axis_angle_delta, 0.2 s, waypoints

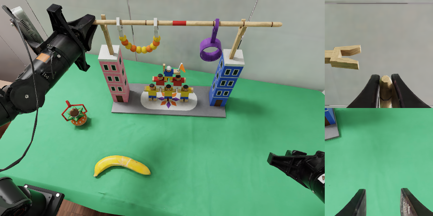R 215 -330 257, 62 -5 -78, -10 -99 -1, 30. L 383 186 400, 98 -20 1, 0 3 100, 10. Camera 10 -66 724, 49 11 -86, 21 -98 0

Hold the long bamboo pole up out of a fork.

right position: 0.0 0.0 0.0; gripper: 3.0
left position: -2.1 0.0 -0.8; rotation: 0.99 -0.10 0.07 0.5; gripper: 0.0
